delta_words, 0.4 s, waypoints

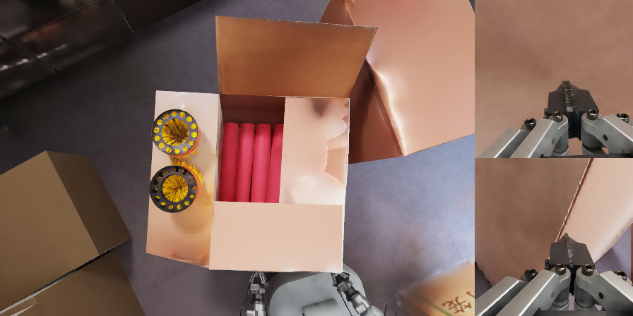R 443 1333 -404, -52 36 77, 72 -29 63, 0. L 107 1322 -399, 7 39 92, 92 -37 9, 0. Camera 1794, 0 100 8, 100 0 0

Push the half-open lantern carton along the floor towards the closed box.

R left 34 down 21 away 4 tipaway 0 L right 25 down 28 away 9 ccw 2 tipright 1
